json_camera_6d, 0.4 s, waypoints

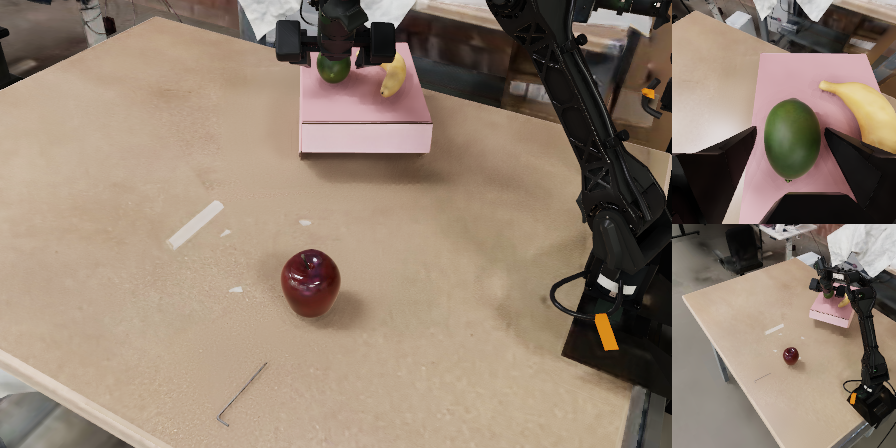R -4 -269 1055, -5 19 98, 100 0 5, 77. Camera 610, 3 -77 -64
{"arm": {"position": [-0.004, -0.269, 1.055], "rotation": [-0.006, -0.982, 0.190, 0.999, 0.003, 0.047], "gripper": 0.077}}

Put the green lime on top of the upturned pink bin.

{"arm": {"position": [-0.001, -0.278, 1.000], "rotation": [-0.006, -0.982, 0.191, 0.999, 0.003, 0.047], "gripper": 0.078}}
